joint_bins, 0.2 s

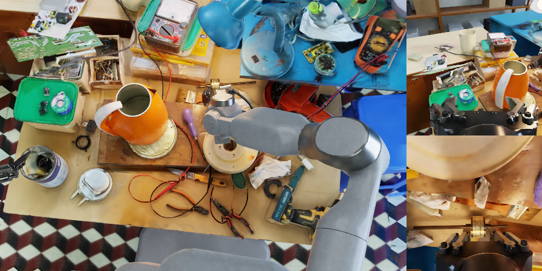R joints -154 -80 81 78 -45 -2 -39, 619 39 43, 60 14 -79, -24 97 -1, 27. L joints 135 -51 -111 -122 -56 32 48, 297 463 334, 78 -28 -56, -33 -94 0, 88. Camera 108 -4 1302, 27 4 -96, 16 -99 0

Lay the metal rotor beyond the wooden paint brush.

126 128 128 126 128 128 129 0 128 128 128 128 128 128 128 255
